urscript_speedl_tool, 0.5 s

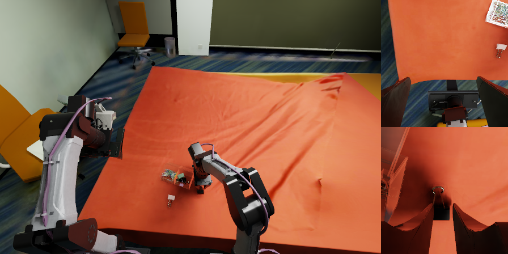R 59 800 379, 0 98 20, 100 -1 5, 24. L -296 524 367, 3 89 46, 100 -1 -5, 87. Camera 823, 0 72 70, 100 -1 0

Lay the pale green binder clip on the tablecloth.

speedl(in_tool([0.049, -0.030, -0.163, 0.13, -0.07, -0.47]), a=5) # right
rq_move(159) # right
speedl(in_tool([0.000, 0.000, 0.000, 0.00, 0.00, 0.00]), a=5) # left
rq_move(0) # left
